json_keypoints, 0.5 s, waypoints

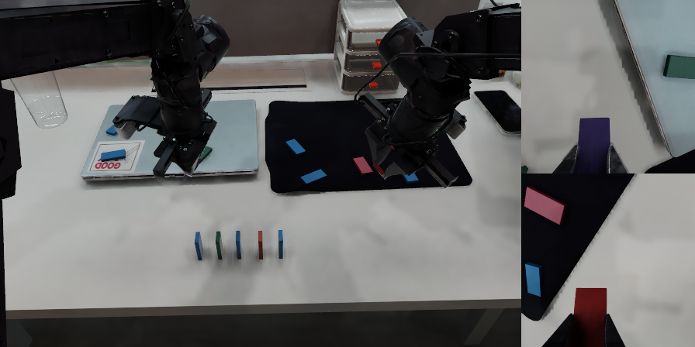R 362 -168 96, 28 12 -95, -80 -51 -30, 20. L 395 129 96, 18 5 -98, 91 -39 15, 20. Camera -100 35 520, 74 -2 -68, -5 -100 -3
{"right": {"points": [328.7, -182.8, 210.1, 378.4, -158.1, 101.9, 346.5, -178.3, 89.9]}, "left": {"points": [373.4, 122.6, 214.1, 413.1, 120.9, 99.2, 376.9, 136.4, 93.3]}}

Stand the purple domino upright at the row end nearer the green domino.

{"right": {"points": [291.6, -135.7, 182.3, 315.9, -80.2, 77.1, 279.6, -83.8, 73.2]}, "left": {"points": [314.2, 210.9, 190.6, 333.3, 164.4, 80.1, 296.8, 169.2, 77.9]}}
